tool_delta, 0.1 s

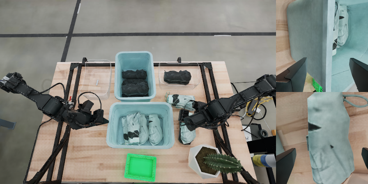R 275 812 187, -11 99 4, 97 12 -23, 80. L -180 735 172, 68 73 0, 73 -68 0, 51. Camera 934, -1 91 41, 100 1 0

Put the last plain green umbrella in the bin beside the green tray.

R499502512499500499501 L501500508500500500499
